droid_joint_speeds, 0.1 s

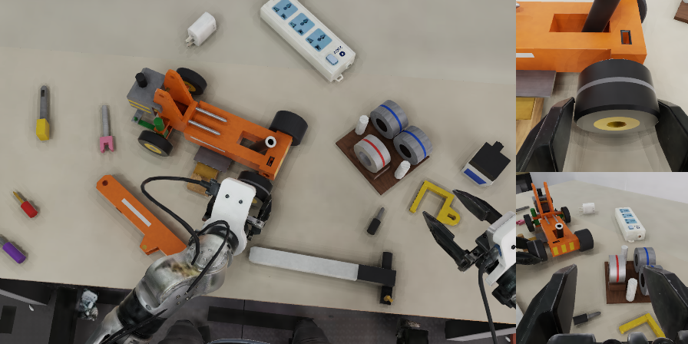R joints -1 -65 -7 2 58 6 50, 305 -215 160, 68 71 -20, 72 -69 0, 48. L joints -17 20 -25 -23 -43 51 36, 327 45 32, 82 -22 -53, -27 -96 -1, 56. Camera 60 -6 935, 32 5 -95, 15 -99 0

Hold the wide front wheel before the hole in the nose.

[0.00, 0.00, 0.00, 0.00, 0.00, 0.00, 0.00, 0.41, -0.01, 0.01, 0.00, 0.00, 0.00, 0.02, 0.01, 0.51]
